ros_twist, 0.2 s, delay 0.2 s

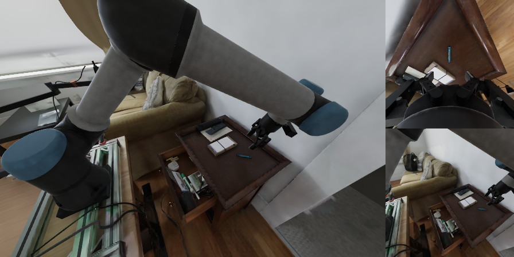R 689 -121 126, -28 25 -93, -67 -74 0, 85. Camera 270 -356 547, 33 69 -64, 89 -46 -3

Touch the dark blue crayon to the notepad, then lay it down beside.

twist: {linear: {x: 0.000, y: 0.000, z: 0.000}, angular: {x: 0.00, y: 0.00, z: 0.00}}
gripper: {position: 0.085}
